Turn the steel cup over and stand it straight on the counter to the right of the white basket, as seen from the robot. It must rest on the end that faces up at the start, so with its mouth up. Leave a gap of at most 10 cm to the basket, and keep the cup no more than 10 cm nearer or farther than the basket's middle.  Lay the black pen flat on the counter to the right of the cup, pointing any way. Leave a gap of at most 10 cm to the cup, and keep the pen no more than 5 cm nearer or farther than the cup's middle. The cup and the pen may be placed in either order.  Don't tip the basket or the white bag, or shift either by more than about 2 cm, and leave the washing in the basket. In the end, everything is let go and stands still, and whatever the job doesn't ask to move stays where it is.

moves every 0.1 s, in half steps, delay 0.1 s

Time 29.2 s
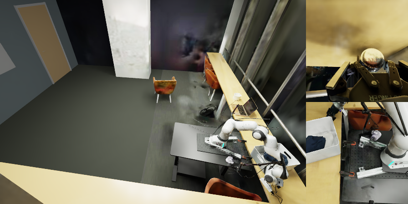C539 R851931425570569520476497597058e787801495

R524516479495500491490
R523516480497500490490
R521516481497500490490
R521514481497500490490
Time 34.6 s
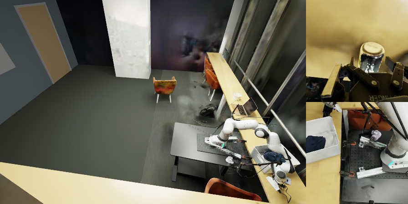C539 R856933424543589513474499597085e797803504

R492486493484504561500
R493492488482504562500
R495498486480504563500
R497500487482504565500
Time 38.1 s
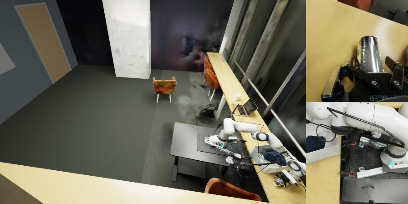C539 R855936425449585490475496597085e811839514

R498484491492504506500
R500488497495502504500
R502494499
hold
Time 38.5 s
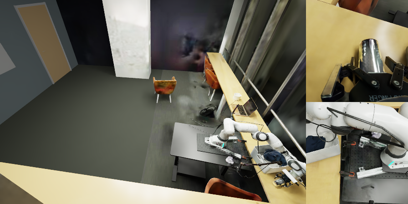C539 R855934423447584488476499597085e811839513

hold
hold
R497498500498500501460
R498498501498500501460
R498498501498500501460
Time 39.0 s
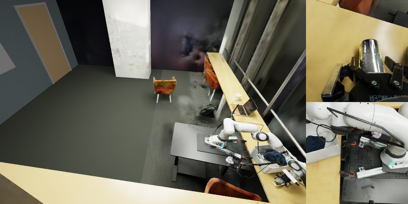C539 R855934423447584488476499597078e811839513

R498498501498500501460
R500500503498500501460
R500500503498500501460
R500500503498500501460
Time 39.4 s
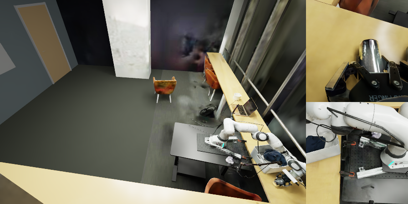C539 R855933423447584488477499597062e811839513

R500500500500500500460
R500500500
R498500501
R498500501
R498500501
R498500501
R498500501
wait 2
R500468500502500493490
R500438500503500485490
R502386503510498467490
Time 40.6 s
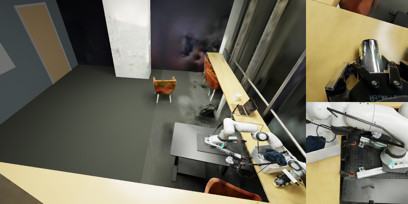C539 R854933422447584487477500597062e811836514

R504340512516498452490
R505320526524496439490
R503320540529494432490
R505350552531492428490
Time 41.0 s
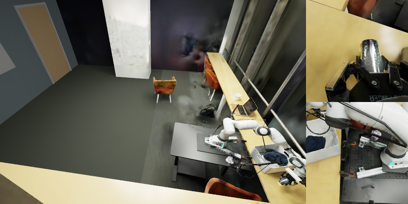C539 R857913417464592487475504597062e811818519

R510380558532490427490
R519414561531486426490
R528434556529484427490
R533450550527482426490
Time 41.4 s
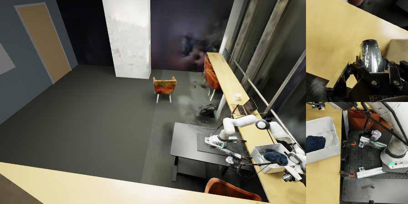C539 R858895420496600499472500596062e802795521

R539456544527482426490
R539474538525484428490
R540486532524484426490
R541520527522486427490
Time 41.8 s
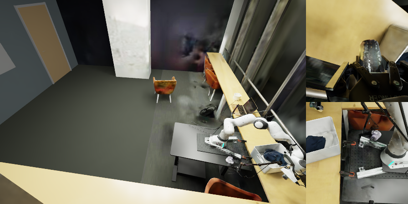C539 R862893425528595514465496594062e793787515

R538548524523488429490
R535584519521490436490
R533612513520492441490
R529616505515494453490
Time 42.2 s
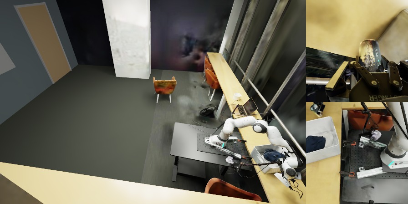C539 R865903429555578528459496591062e788790506

R529608498511494461490
R534576489505496471490
R538548484502498473490
R537520482500498480490
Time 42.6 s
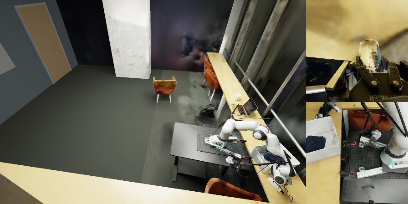C539 R864923432565567534457495590062e789801496

R535504483498498484490
R531494484497498487490
R528492484497500487490
R525494486497500487490
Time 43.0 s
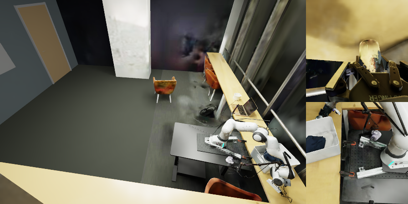C539 R866927431567565535457496590062e789806493

R521496489499500488490
R519498488497500490490
R519500488497500490490
R519500488497500490490
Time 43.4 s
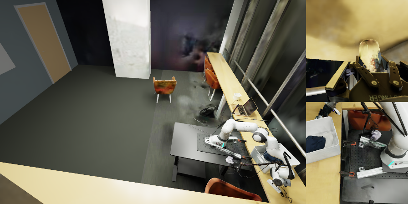C539 R867927431568564535457496590062e789807493

R519500488497500490490
R517500489498500491490
R517500489498500491490
R517500489497500492490
R517500489497500492490
R517500489497500492490
R517500489497500492490
R517500489497500492490
R515500491497500492490
R511500491498500494490
R506500495
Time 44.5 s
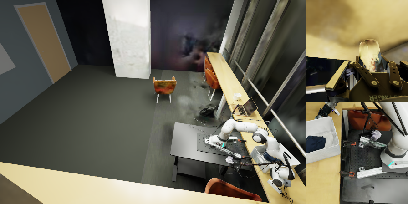C539 R868928430570563535456498590062e789808492

R503500498
hold
hold
R502500499499500498526
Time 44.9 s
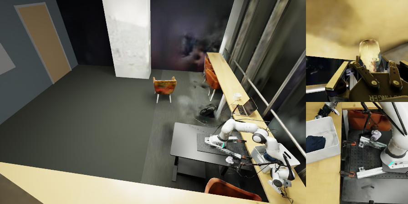C539 R869928430570562535456499590062e789809492

R502500499499502498526
R502500499500502500526
R500500497500500500520
R500498497500500500512
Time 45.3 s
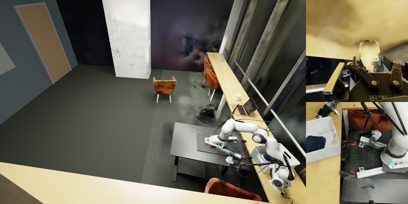C539 R869928430570562535456499590080e789809492

R500496497
R499496498
R499496498
R499496498
R499496498
R500496500
R498496501
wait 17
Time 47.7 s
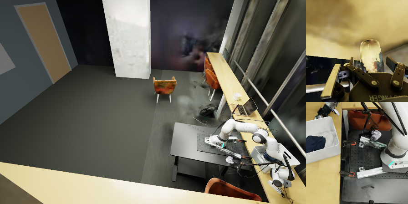C539 R869928429571562535456499590087e788809491

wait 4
R478482491498500504500
R458466482498500507500
R441434472494502512500
R432408467491502517500
R446372476485502529500
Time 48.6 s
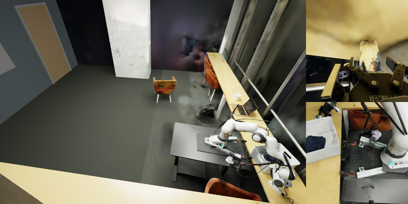C539 R864923426568565534456499590087e787804493

R464346490481502540500
R487334513476502551500
R502334532471504558500
R502360572470506559500
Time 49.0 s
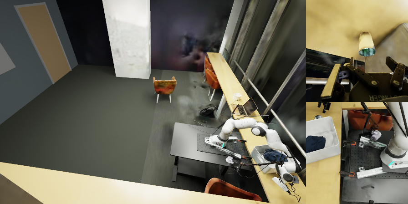C539 R857901423552580529455497589087e784789502

R495386605467510558500
R485426641470512553492
R476452665472514549492
R468474678476514544489
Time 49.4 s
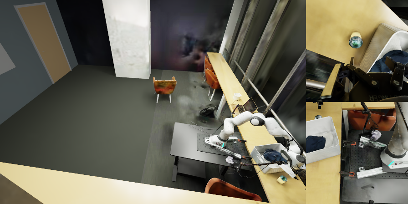C539 R857883438523596514458497591083e781774522

R465482681479516539500
R464486679480516536492
R466486678481516535500
R465488674484516532492
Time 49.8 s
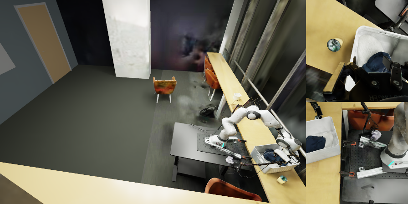C539 R853881466498600502464497593073e773764536

R462490673486518531500
R455496671489520531493
R451500669489522531500
R446508666490524530494
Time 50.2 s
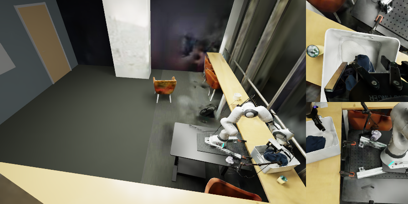C539 R846881494479598496472498596065e765760542

R443514662491526527500
R437522657491528525493
R430528655493528523500
R424536650496532521494
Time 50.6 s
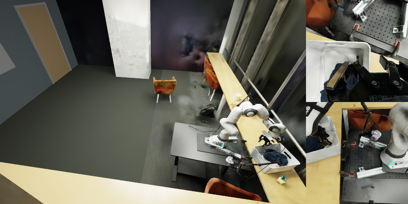C539 R837885520463593495483499599058e762759546

R420542652499534518500
R414550650501538514495
R410554648501538512500
R408558646502540509500
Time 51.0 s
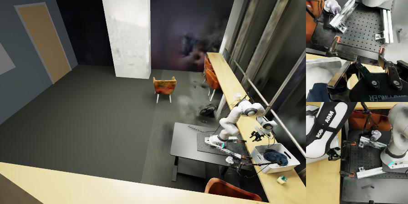C539 R823893543452588499498500600052e761759549

R410562645502540506500
R410566642502542503495
R409570638503544500495
R407576632500546497493
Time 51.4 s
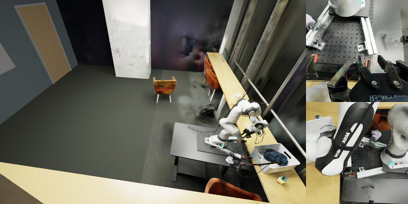C539 R807903564448585508515500599048e760759552

R405582626501548494500
R408582614500548493495
R413584600495546491500
R429578578493540490495
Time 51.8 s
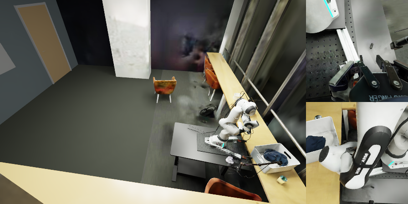C539 R790915584452585520536498593041e760759557

R441574561491536492500
R461562545492528493500
R477552533494522492500
R496538518495514494500
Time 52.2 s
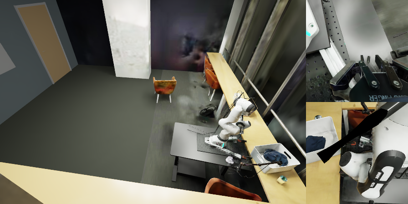C539 R778924593458587525551500586037e761760563

R507526510498510494500
R515518506499506496500
R518512507500504497500
R518512507
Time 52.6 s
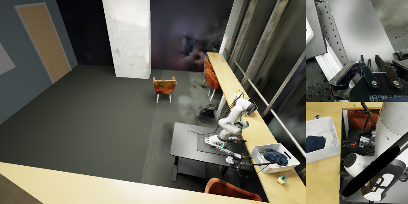C539 R777926594460588525554500584037e762761566

R518510507
R518510507
R518510507
R518510507
R518510507
R518510507
R514510505
R510508503
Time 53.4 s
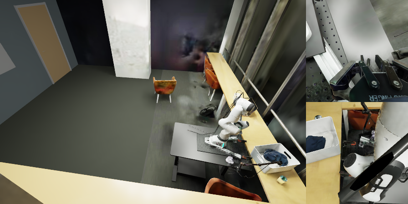C539 R778927595461588526555499584037e763761567

R506506501
R504502502
hold
hold
